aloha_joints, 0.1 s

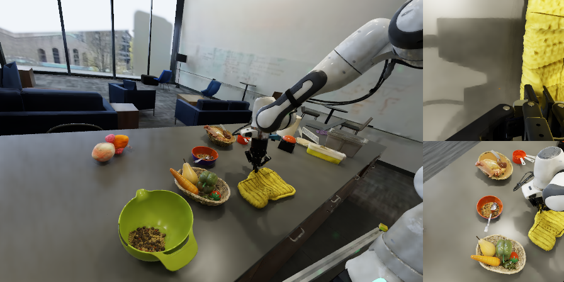R joints -14 24 15 -126 -16 137 -94, 494 -1 59, -20 -7 -98, -93 -30 21, 9. Camera 25 572 476, 77 -47 -42, -43 -88 21
[-0.243, 0.420, 0.267, -2.199, -0.277, 2.394, -1.636, 0.11]

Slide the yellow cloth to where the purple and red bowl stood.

[-0.251, 0.417, 0.274, -2.194, -0.270, 2.389, -1.648, 0.00]
